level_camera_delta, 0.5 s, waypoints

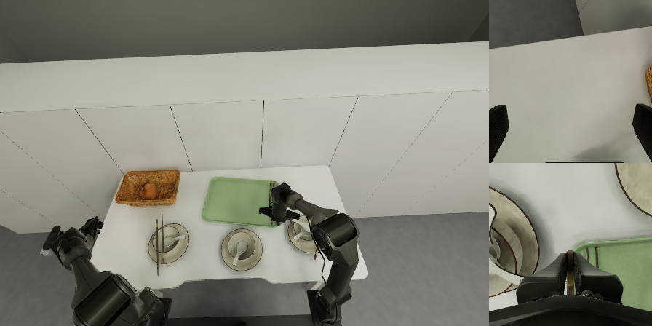R 120 890 416, 4 100 -5, -97 5 22, 7. L -588 777 292, -39 87 32, 21 -25 94, 99. Camera 987, -2 76 65, 100 3 0

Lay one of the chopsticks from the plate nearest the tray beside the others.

R463535534502493498493 L500500500500500500500
